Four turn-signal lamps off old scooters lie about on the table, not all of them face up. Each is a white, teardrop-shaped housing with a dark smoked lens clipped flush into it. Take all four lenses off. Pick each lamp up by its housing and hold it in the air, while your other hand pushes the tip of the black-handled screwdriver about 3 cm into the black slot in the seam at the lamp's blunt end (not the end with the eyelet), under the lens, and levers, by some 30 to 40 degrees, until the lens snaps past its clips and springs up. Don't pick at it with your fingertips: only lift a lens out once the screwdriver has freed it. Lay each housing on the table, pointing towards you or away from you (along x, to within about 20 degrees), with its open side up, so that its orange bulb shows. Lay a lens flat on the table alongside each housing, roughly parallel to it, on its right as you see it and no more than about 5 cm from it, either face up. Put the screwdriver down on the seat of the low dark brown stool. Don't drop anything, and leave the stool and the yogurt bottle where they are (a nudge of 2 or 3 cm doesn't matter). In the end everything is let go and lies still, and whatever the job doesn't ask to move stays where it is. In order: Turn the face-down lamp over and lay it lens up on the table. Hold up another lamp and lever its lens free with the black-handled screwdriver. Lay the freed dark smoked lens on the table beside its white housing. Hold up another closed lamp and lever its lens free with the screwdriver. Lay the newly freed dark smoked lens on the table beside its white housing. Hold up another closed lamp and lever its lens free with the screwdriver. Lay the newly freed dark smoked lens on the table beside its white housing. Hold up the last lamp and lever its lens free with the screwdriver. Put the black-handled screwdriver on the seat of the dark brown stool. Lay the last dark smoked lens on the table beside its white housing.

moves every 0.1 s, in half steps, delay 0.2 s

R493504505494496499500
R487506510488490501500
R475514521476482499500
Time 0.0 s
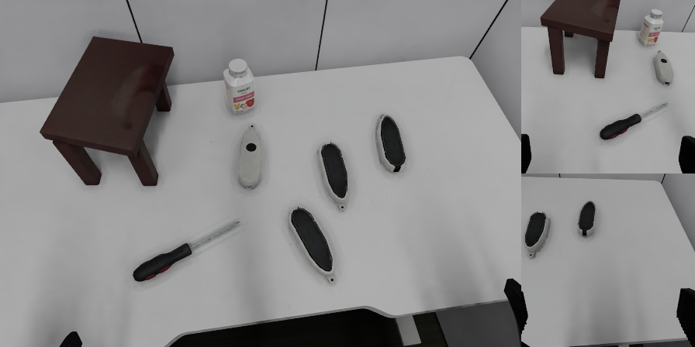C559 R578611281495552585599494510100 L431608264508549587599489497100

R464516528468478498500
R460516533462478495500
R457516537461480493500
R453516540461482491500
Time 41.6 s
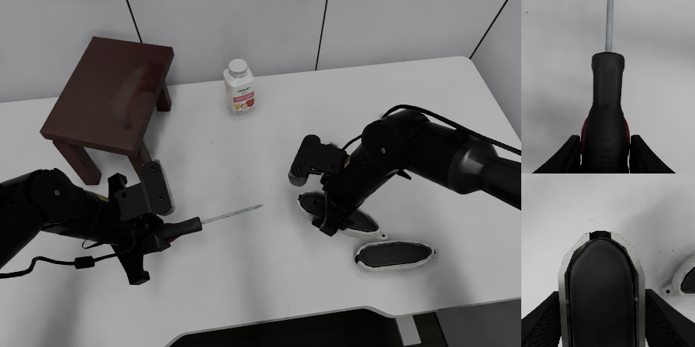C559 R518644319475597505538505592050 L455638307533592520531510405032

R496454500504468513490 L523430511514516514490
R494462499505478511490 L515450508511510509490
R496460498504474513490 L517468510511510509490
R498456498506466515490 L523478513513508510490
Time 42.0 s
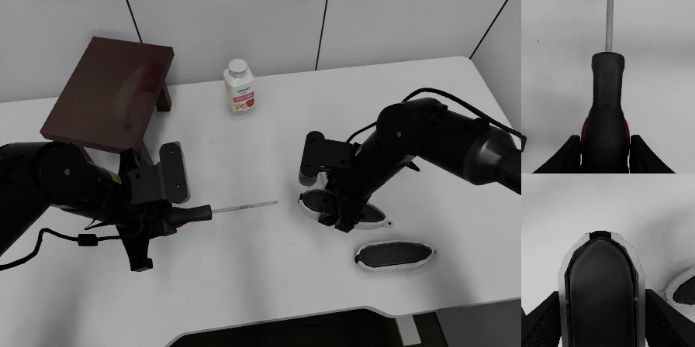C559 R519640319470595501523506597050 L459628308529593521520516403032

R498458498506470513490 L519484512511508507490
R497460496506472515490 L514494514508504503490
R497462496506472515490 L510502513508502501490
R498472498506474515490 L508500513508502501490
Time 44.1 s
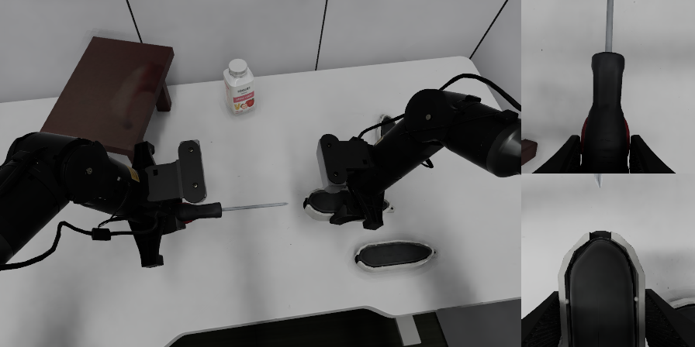C559 R520638318459591495495503600050 L462628309525594523516519403032

R498492502 L503492508506502499490
R498492502 L503492508508502499490
R498492502 L505492509508502499490
R498492502 L505492509506502499490
R498492502 L503492508506502499490
R498492500 L503492508508502499490
R500494500 L503492508508502499490
L503492508506502499490
L503492510506502499490
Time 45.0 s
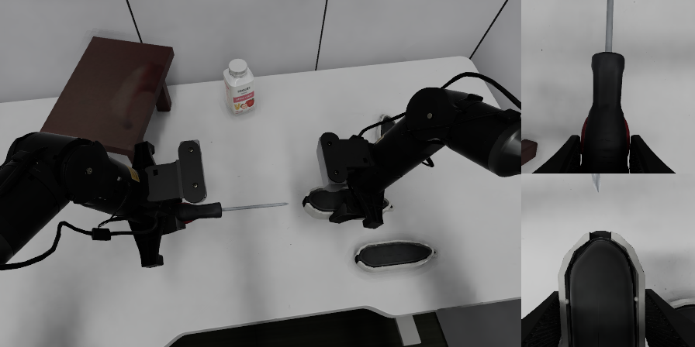C559 R520637318458591496495502600050 L462628309525594523516519403032

L503492508508502499490
L505492509508502499490
L505492509506502499490
L503492508506502499490
R496498498 L507492507508502499490
R493496495500498500490 L511492505508504499490
R491494493500496500490 L516492504506506499490
R489494491 L518492502506506499490
R491498491 L514492504508506499490
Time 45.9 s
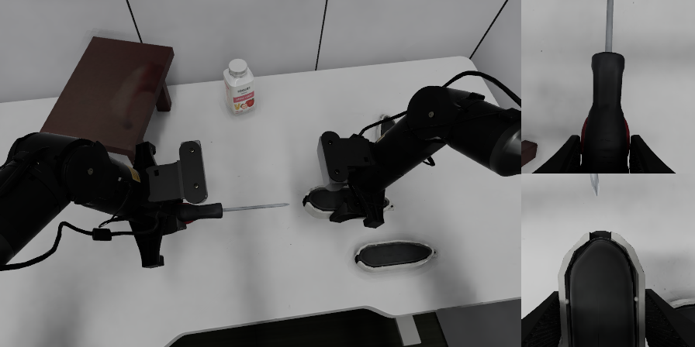C559 R520636318458591495494502600050 L463628309526594522515519403032

R493500493 L511492505508504499490
R497500496 L507492507506502499490
R497500496 L505492509508502499490
R497500496 L505492509508502499490
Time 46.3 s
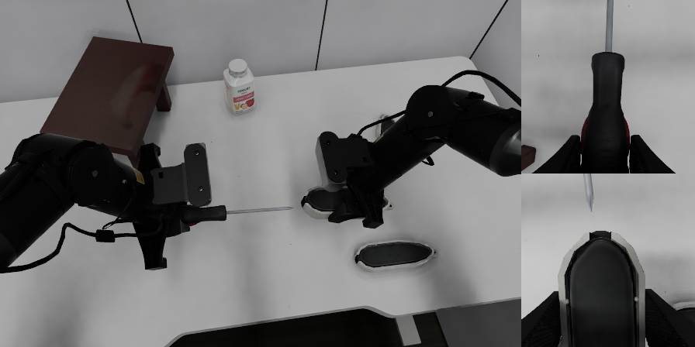C559 R519636318458591495493502600050 L464628308526594522514519403032

R497502496 L505492509506502499490
R497502496 L505492509506502499490
R497502496 L505492509508502499490
R497502496 L505492509508502499490
R497502496 L505492509508502499490
R496502498 L505492509506502499490
L505492509506502499490
L505492507506502499490
L505492507506502499490
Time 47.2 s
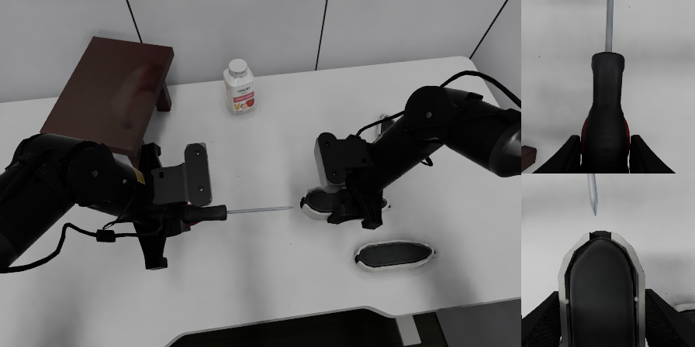C559 R519636317458591495492502600050 L464628308526594522514519403032

L505492507506502499490
L503492506506502499490
L503492506506502499490
L503494504
L503494504
L501494504
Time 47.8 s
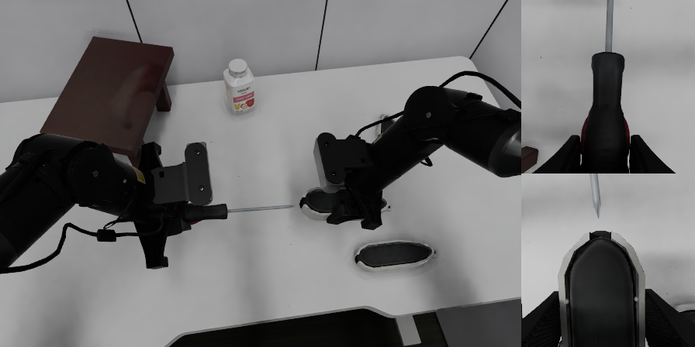C559 R519636317458591495493502600050 L464627309526594523514520403032

L502494502
L502494502
L502494502
L502494502
L502494502
R502500498 L502496502
R502500498 L502496502
hold
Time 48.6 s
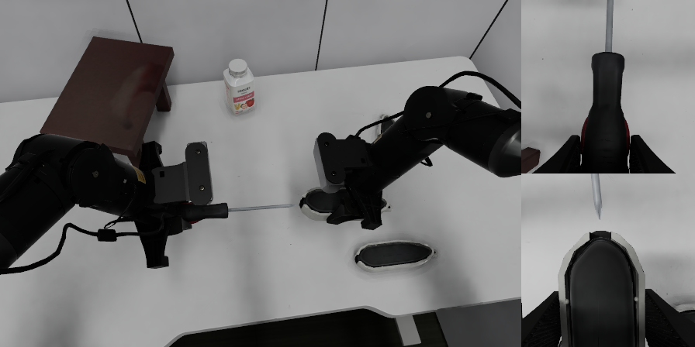C559 R519636317458591495493502600050 L464627309527593524514521403032

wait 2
R497500496502498498490 L502498498
R493500493502496498490 L506498497500502500490
R489500489500494500490 L508498497500504500490
R489500489500494500490 L509500495
R487500488500494500490 L509500495500504500490
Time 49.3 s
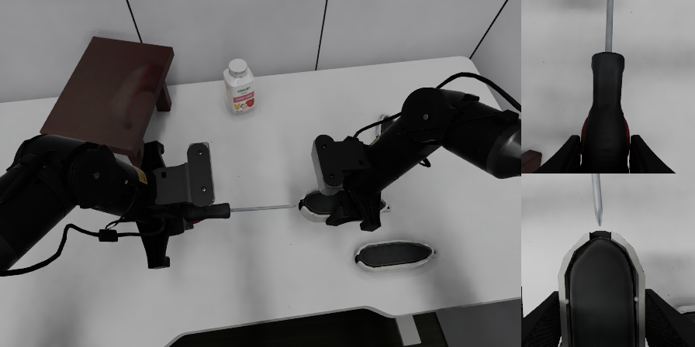C559 R518636316459591494491502600049 L465627309527593524512521403032

R486500486500494500490 L509500495
R491500491 L510500497
R495500493 L516500500
R496500498 L518500502
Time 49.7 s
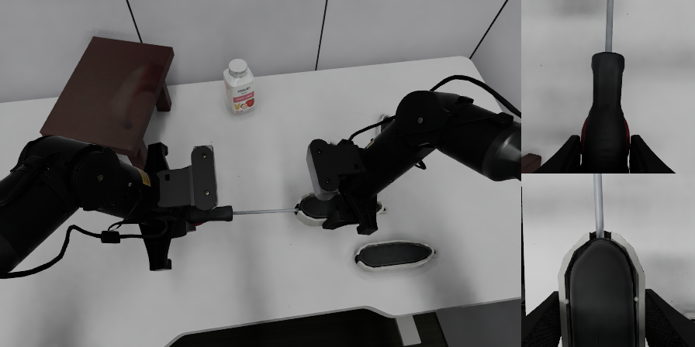C559 R516636314459591493488502599049 L466627308527593524510522403032

L520500504
L519502508
L521500509
R498502500499500506490 L515506508503500494490
